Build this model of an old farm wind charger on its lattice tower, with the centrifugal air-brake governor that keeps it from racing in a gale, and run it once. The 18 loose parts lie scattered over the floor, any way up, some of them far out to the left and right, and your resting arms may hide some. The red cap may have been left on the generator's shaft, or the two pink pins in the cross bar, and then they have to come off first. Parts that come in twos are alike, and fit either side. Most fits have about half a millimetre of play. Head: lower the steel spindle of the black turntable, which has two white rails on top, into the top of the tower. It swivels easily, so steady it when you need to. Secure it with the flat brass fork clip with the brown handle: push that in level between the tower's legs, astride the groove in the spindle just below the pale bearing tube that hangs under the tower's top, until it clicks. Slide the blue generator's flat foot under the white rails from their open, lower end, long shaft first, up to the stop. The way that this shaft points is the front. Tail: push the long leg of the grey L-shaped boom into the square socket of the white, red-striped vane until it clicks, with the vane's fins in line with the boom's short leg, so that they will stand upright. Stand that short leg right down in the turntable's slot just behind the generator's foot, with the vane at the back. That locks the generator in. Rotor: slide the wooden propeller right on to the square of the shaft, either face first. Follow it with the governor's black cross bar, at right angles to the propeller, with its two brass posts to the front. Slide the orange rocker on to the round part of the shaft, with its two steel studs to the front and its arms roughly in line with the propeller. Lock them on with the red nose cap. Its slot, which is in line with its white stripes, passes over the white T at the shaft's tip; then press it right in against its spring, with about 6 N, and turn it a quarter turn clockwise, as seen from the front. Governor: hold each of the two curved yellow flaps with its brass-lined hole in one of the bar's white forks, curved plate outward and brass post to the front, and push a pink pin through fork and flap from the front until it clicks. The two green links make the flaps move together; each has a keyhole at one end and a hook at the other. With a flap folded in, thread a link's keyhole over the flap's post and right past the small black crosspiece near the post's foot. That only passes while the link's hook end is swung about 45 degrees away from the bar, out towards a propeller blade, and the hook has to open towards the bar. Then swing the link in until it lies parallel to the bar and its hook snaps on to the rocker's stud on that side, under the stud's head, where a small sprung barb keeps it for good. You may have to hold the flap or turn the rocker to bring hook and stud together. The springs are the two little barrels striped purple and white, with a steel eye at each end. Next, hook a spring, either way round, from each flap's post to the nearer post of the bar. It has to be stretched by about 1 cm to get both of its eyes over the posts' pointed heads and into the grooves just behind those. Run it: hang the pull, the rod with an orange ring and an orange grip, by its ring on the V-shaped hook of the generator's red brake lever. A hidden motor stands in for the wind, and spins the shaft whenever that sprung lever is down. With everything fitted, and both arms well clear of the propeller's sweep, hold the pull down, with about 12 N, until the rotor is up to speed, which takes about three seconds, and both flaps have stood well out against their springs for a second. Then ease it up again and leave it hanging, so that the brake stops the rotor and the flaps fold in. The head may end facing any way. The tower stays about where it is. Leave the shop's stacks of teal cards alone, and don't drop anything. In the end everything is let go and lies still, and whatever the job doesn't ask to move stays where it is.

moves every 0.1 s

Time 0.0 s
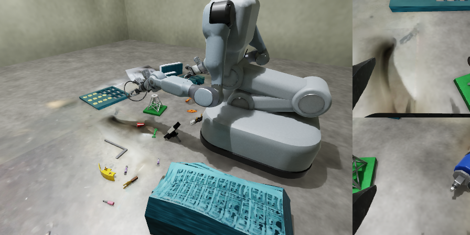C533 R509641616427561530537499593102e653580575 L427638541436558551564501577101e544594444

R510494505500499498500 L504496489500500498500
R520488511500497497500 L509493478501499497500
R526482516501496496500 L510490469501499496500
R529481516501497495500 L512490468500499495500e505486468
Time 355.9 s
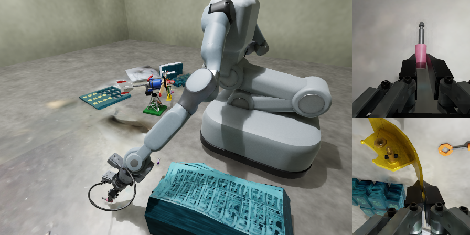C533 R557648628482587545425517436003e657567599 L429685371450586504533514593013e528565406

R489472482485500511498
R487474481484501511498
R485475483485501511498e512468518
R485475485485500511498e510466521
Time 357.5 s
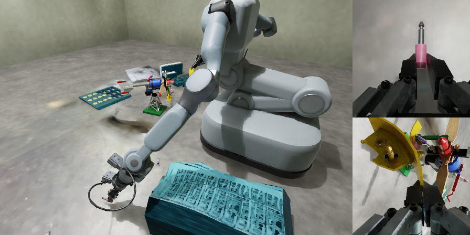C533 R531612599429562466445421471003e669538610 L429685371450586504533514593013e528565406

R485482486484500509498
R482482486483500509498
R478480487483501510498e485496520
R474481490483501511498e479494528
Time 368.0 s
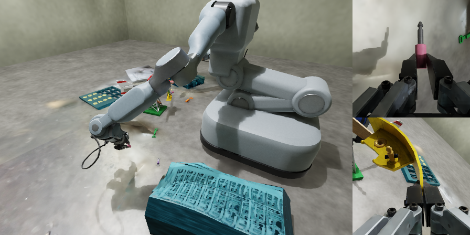C533 R508611644405522479470440574003e644539634 L440662436511582557528443577012e504548405

R484490482500501507498 L506496517503502493490
R487487485499501508498e503522488 L508495518504501495490
R484483484498501511498e502528485 L510490526507499494490
R482480479497501513498 L512488532508500492490
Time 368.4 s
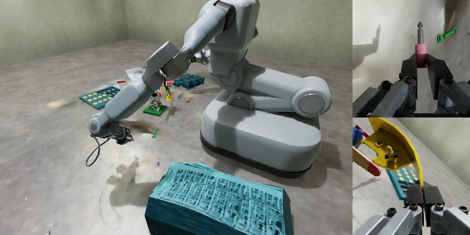C533 R501606636403509479479438575003e644548629 L443658446518575564522434571012e498543407

R489487488499501508498 L511493520504501494490
R489485488499501509498 L512492518504498496490
R485481485498501511498 L516487523506496497490
R483480481497500513498 L522486528507496496490
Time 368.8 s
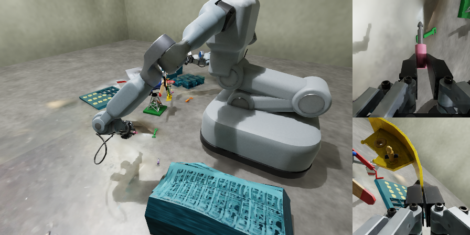C533 R495600629402494479488437577003e642557625 L447653455518568571515427567012e496538406

R490486490499501508498e496524484 L518491520505498497490
R490488489500501508498e495524483 L518490519505497498490
R487484483501500511498 L519485523506493499490
R484482477500499512498 L526484525507493498490
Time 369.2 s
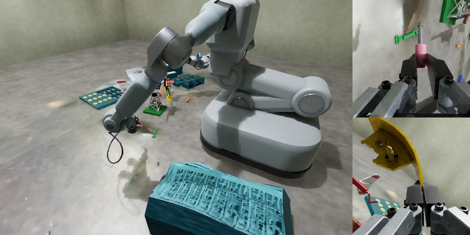C533 R490595623404483479495436577003e639565620 L451649462513563577510422562012e499532402

R490488487500499508498 L522490518505497498490
R492492482503496507498e470469541 L522490519505497499490e500483496
R490494475507494507498e461468542 L520485523506493499490e501478495
R488495467508492507498e464486525 L528484525506493498490
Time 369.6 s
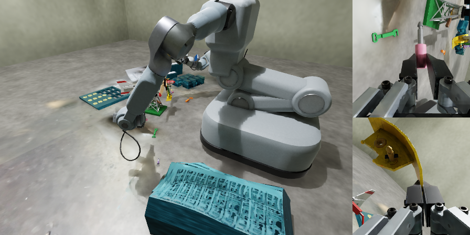C533 R485589614408472474500432573003e627557633 L459642471505555583503417555012e501524399

R492498478505495504498 L522490519505496498490
R494500481506496502498 L523490518505496498490
R494501478509495502498 L520486522506493499490
R492499475510495502498 L528484525507493498490
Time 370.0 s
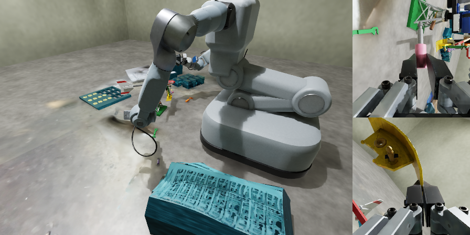C533 R482590604411472463497424565003e621557635 L466636479498548588498412548012e501518398

R494499485507497502498 L522490518505496498490
R495498484507496502498 L522489517505496498490
R494500479509495502498 L520484522506493499490
R493500476510495502498e489498504 L527483526507493498490
